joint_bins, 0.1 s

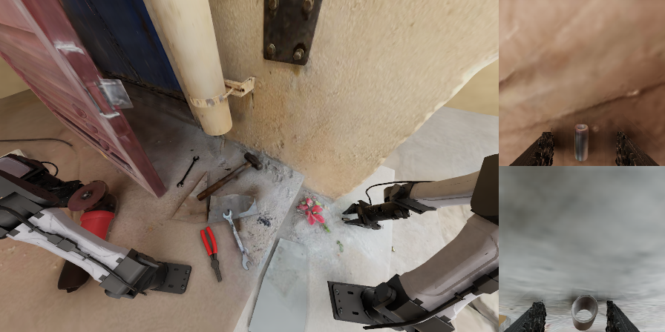R joints -29 127 57 -34 -27 62, 267 -377 193, 3 50 -86, -100 9 2, 40. L joints 63 140 119 -64 -7 -49, 204 765 311, -8 14 -99, 93 38 -2, 40. Camera 55 1 849, 58 10 -81, 10 -99 -5

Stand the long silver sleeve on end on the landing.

128 125 127 126 128 128 101 128 128 128 128 128 128 98
